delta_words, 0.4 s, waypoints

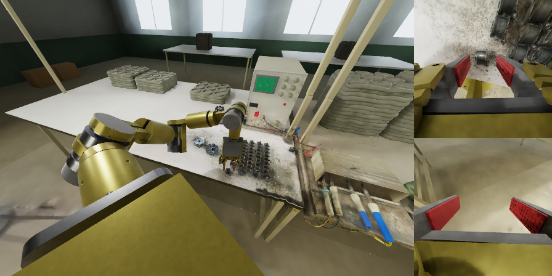R 717 932 -20, 59 65 48, 63 0 -78, 83. L 122 609 475, 1 100 -1, 100 -1 -4, 46. Base. Head 50 40. Camera 651, 0 64 77, 100 -1 0

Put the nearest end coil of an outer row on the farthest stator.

R left 1 tipaway 0 L down 18 close 1 B500500500 E499500
